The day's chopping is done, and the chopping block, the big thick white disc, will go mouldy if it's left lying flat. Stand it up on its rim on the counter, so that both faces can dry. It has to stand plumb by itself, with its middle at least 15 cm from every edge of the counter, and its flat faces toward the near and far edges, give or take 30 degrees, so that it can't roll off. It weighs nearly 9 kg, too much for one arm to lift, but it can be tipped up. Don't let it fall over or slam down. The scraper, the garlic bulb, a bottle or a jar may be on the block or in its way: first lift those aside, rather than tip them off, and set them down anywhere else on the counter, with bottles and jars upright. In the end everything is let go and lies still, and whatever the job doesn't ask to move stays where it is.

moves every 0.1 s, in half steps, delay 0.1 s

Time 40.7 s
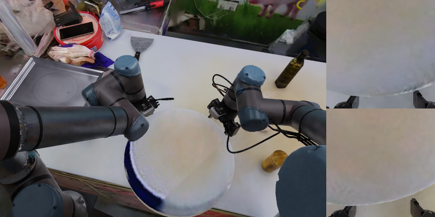C560 R560707351486599492450500587088 L485706356509599488420500440087

R528354519 L483340516505510506500
R566348522 L497332490518538518500
R602354518 L512336463529566531500
R644394512 L532364433541590544500
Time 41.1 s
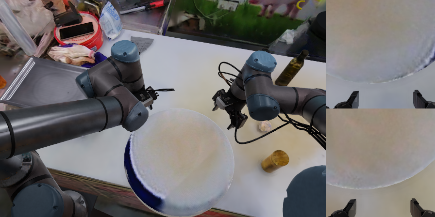C560 R564692354486599492450500587088 L484690357505599490417499445087

R676430507 L544392411547608552500
R697462503 L552412400552616557500
R709480501 L558424396554622559500
R709492499 L561434389556624561500
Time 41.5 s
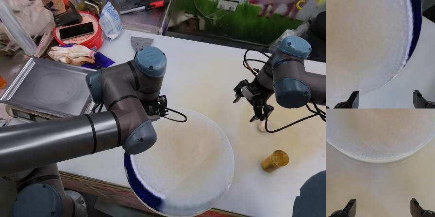C560 R584682355486599492450500587088 L488676347484598510403486482087

R707496498 L561440383556624561500
R675500497 L558448372561622564500
R642502496 L555452362563620564500
R596502497 L549462342569616566500
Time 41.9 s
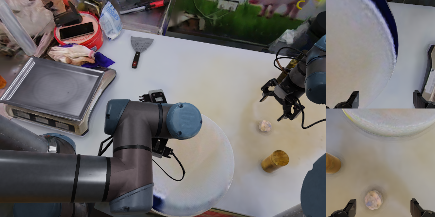C560 R608680355486599493450499587088 L495669333473586544412460525087

R558502498 L543470327573612567500
R532504499 L531486308577602565500
R516504498 L520498295580592560500
R508504499 L511508286582582556500
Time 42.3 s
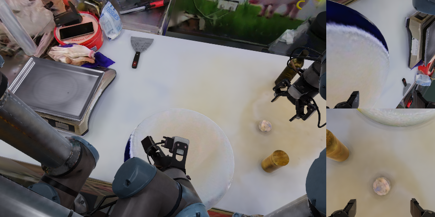C560 R617680355486599493450499587088 L501666312480561576445429543087

R504504500 L502516281582576552500
L500528279581572550500
L500540279581570548500
L509578304573560543500
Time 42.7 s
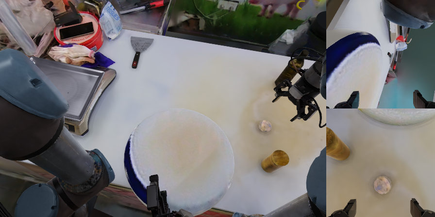C560 R617681355486599492450500587088 L502668286499529596477407528087

L515616330562552536500
L524652381545536526500
L531680423530524517500
L530664459517514510500
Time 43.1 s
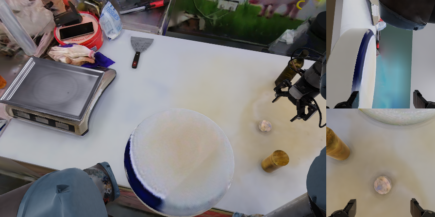C560 R617681355486599492450500587088 L504680265518505598497400505087

L528642481509508505500
L519596492
L512560499
L506532499
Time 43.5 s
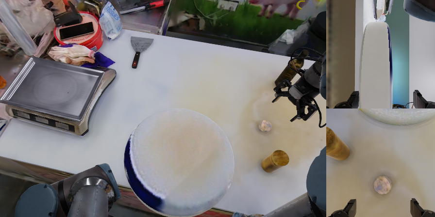C560 R617681355486599492450500586088 L507697261522500597500400500087

L504516500
L502508500
L502504500
hold
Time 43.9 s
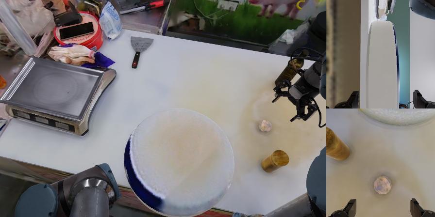C560 R617681355486599492450500587088 L508700261523500597500400500087

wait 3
L502500522
L504502544
L507502568
L510502583
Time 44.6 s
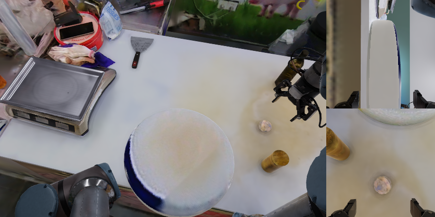C560 R617681355486599492450500587088 L508701263523500597500400500087

L512500583
L514500579
L512500563
L509500551
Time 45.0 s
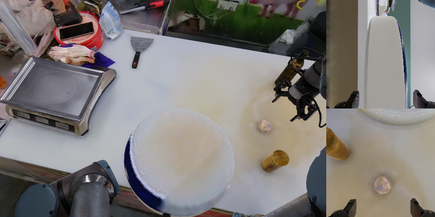C560 R617681355486599492450500587088 L510701273523500597500400500087

L508500537
L505498528
L504498518
L501498512
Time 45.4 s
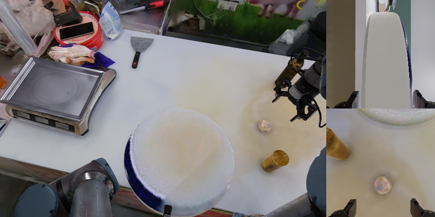C560 R617681355486599492450500587088 L511701278523500597500400500087

L501498506
hold
hold
hold
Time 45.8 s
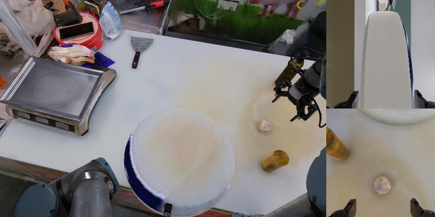C560 R617681355486599492450500587088 L511701279523500597500400500087

L500498502498500500495
L500498502498500498495
L500498504498500498489
L500498504498500500489
L501496506498500500486
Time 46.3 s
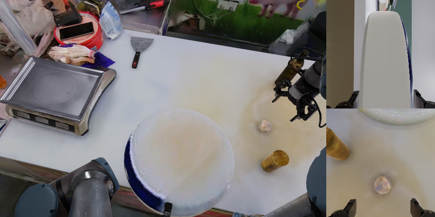C560 R617681355486599492450500587088 L511701279523500597500400501083

L500496504498500500488
L500494504498500500460
L500488504500500502460
L498484504498500502460
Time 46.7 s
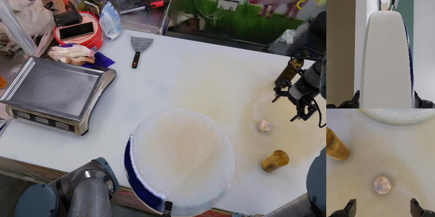C560 R617681355486599492450500587088 L511701279523502597499400502077

L498482504498500502460
L499474506496500502490
L499468506494500505490
L499458508490500505490
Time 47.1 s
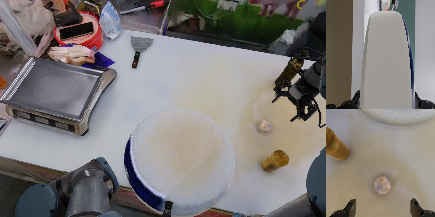C560 R617681355486599492450500586088 L511699279523504597499400504076

L499448510488500505490
L501434514482500506490
L502424518479500508490
L503410526475500509490
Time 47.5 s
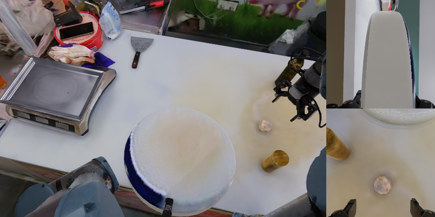C560 R617681355486599492450500587088 L512694280523510597501401510074

L503400532471500509490
L506388542467500509490
L509380549463500510490
L512372563459500512490
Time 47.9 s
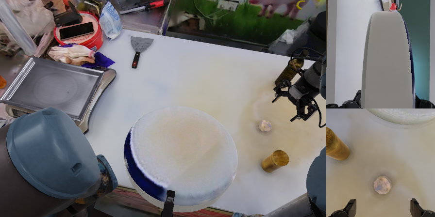C560 R617681355486599492450500586088 L512683283522524595504403523073

L513366571455502512490
L516358583451502513490
L519354593449502511490
L516386577461502508490
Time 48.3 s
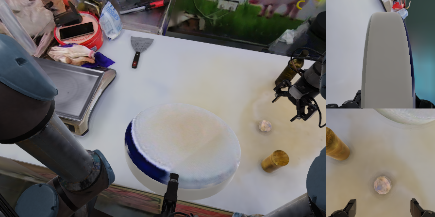C560 R617681355486599492450500586088 L514667291520542588509409541073

L521388588459502508490
L522386598457502508490
L528380620451502511490
L522404598461502508490
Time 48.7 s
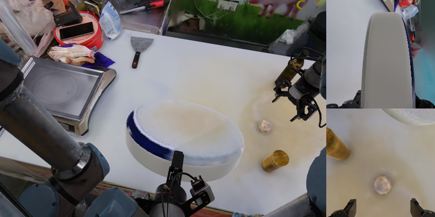C560 R617681355486599492450500586088 L516654302518559579513419558074

L525400610459502508490
L528402620457500508490
L534398639451500509490
L527420614462500506490
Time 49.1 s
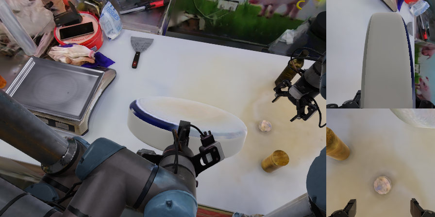C560 R617681355486599492450500586088 L519642314514574566516433572074

L524440596470502505490
L517458573480502502490
L514468559484500504490
L513474553486500503490
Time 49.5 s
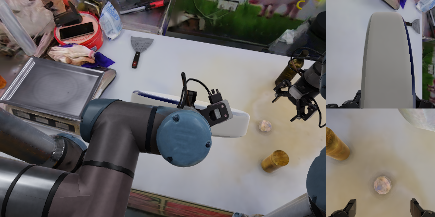C560 R617681355486599492450500586088 L521634326513583554518444581074

L513476549486500503490
L513476547486500503490
L513478547486500503490
L510478545486500503490
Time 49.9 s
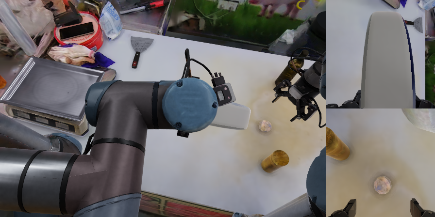C560 R617681355486599492450500586088 L523631332512586549519450584073

L510480539488500503490
L510482539488500503490
L510482539488500503490
L512484543488500503490
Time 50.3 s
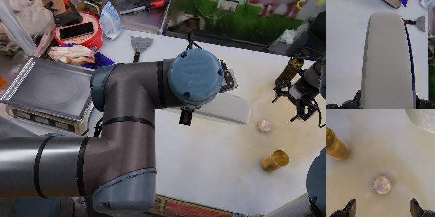C560 R617681355486599492450500586088 L524629337510589544520455587073

L512486545488500503490
L513488549488500503490
L513488549488500503490
L513488551486500503490
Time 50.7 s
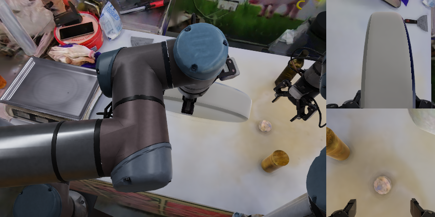C560 R617681355486599492450500586088 L525627342509592539521460589073

L513486549486500503490
L510488541488500503490
L513488547486500503490
L513488547486498503490
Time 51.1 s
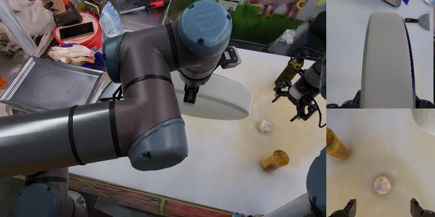C560 R617681355486599492450500586088 L526626346509594534521465591073

L513490549486498503490
L513490549486500503490
L513490549486500503490
L513492549486500503490
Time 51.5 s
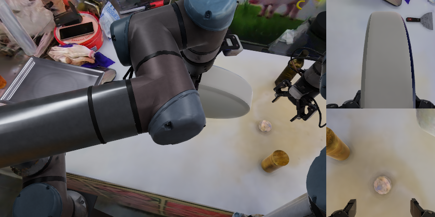C560 R617681355486599492450500586088 L527624352507596528521471593073

L513492551486500503490
L511492551486500503490
L510492543488500503490
L510494543488500503490
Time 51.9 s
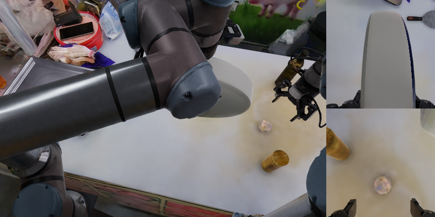C560 R617681355486599492450500586088 L528623357506597523522477595073

L510496543488500503490
L513498547488500503490
L513498549488500503490
L513500549486500503490
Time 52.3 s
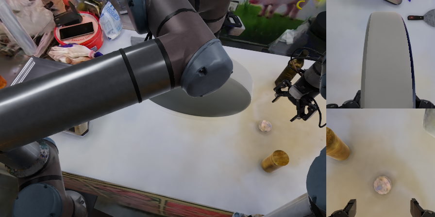C560 R617681355486599492450500586088 L530623362505598518522482596074

L511502549486500505490
L510502545488500505490
L510502541488500505490
L508502537490500503490
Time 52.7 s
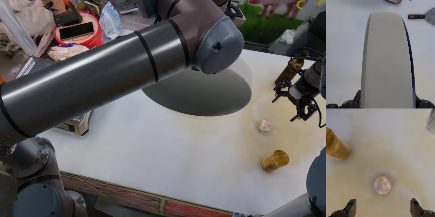C560 R617681355486599492450500586088 L531622367504599512522487597074

L507502531490500503490
L507502529492500503490
L507502527492500503490
L507502525492500503490
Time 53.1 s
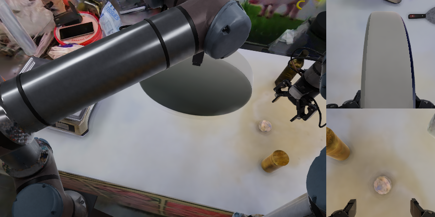C560 R617681355486599492450500586088 L532622371503600508522491597074

L506502523494500503490
L506502522494500503490
L506504520
L506506518494500503490
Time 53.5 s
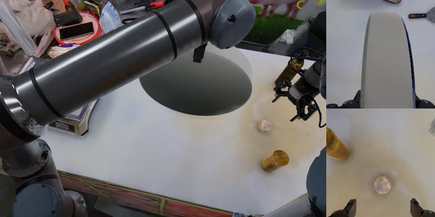C560 R617681355486599492450500586088 L532622374502600505522494597074

L506506518
L504506516
L503506514
L503506514496500500490
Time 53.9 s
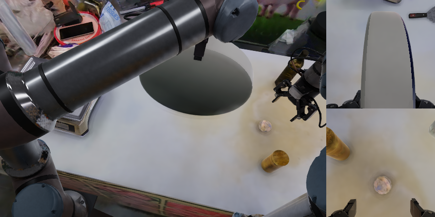C560 R617681355486599492450500586088 L533622375501600504522496597074

L503506512
L503504510
L503504510
L503504510496500502490
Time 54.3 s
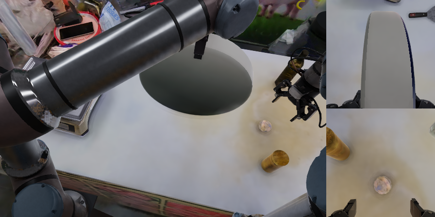C560 R617681355486599492450500586088 L533622377502600502522497597074

L503504510
L503504510
L503504510
L503506510
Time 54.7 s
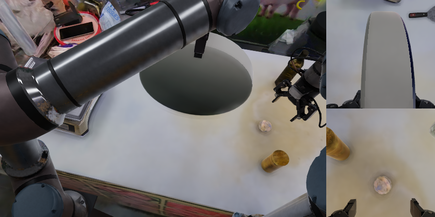C560 R617681355486599492450500586088 L533622378501600501522498597074

L503506510496500502490
L503508510
L503506510
L503506508
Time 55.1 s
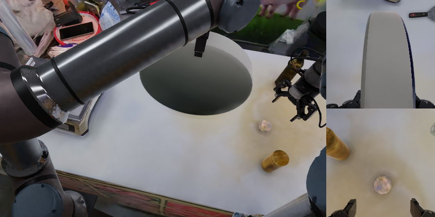C560 R617681355486599492450500586088 L533622378501600501522499597074

L503506506
L502506504
L502506502
L500500500
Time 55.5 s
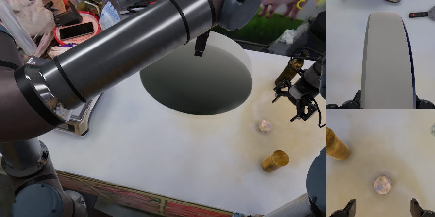C560 R617681355486599492450500586088 L533622379501600500522500597074

hold
hold
hold
hold
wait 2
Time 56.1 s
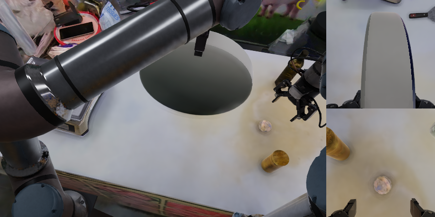C560 R617681355486599492450500586088 L533622379500600500522500597074

hold
hold
hold
L500500500500500498514
L500500500500500498514
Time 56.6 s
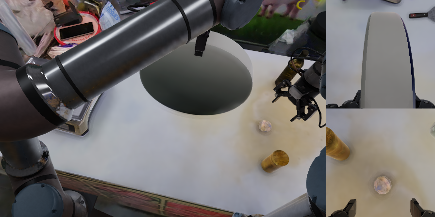C560 R617681355486599492450500586088 L533622379500600500522500597074

L500500500500500498514
L500500500500500500514
L498500500502500500514
hold
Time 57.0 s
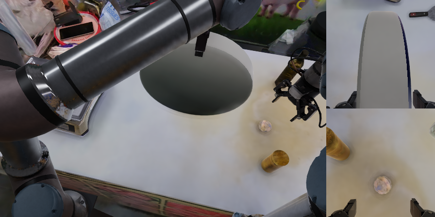C560 R617681355486599492450500586088 L534622379501600499522500598087

hold
hold
hold
hold
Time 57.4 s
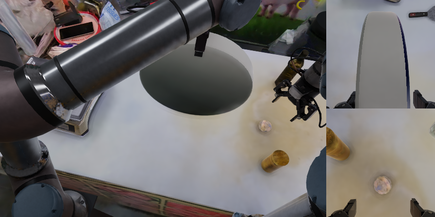C560 R617681355486599492450500586088 L533622379501600500522500597087

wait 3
L500468500
L500434500
L500390500
L500360500
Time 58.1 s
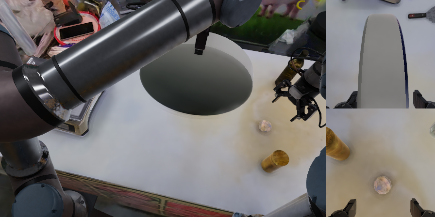C560 R617681355486599492450500586088 L533618379501600501522499597087

L500362500
L500374500
L500412500
L500446500
